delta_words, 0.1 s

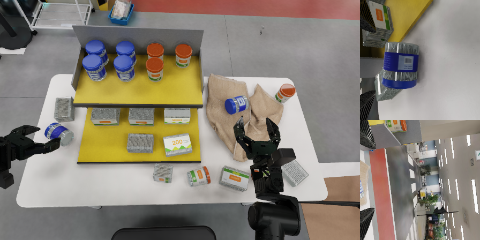R 300 656 361, -3 0 100, 99 15 3, 95. L -434 781 325, 32 67 67, -91 3 41, 93. Camera 866, 5 89 44, 100 -6 0

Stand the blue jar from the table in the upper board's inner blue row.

L left 9 down 8 near 9 cw 1 close 1
